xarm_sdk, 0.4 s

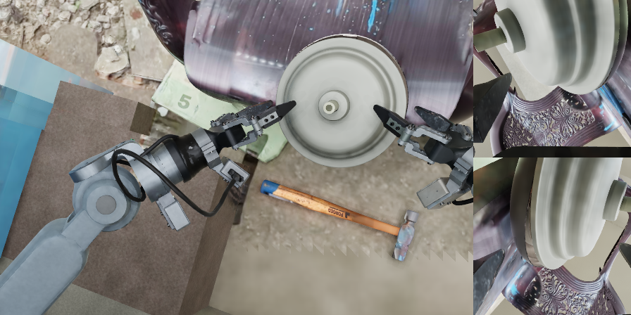R 446 -223 293, 63 68 -38, -12 56 82, 101. L 459 -61 288, 52 -79 -34, 19 49 -85, 101. Camera 304 -200 1071, 9 26 -96, 2 -97 -26
right.set_servo_cartesian([446.4, -223.0, 292.7, 114.7, 25.8, 148.8])
right.set_gripper_position(850)
left.set_servo_cartesian([458.7, -60.9, 288.0, -111.6, 23.7, -155.8])
left.set_gripper_position(850)

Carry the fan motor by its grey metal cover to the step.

right.set_servo_cartesian([458.9, -202.0, 279.0, 114.8, 25.7, 148.7])
left.set_servo_cartesian([466.4, -82.3, 272.8, -112.2, 23.6, -156.1])
left.set_gripper_position(798)
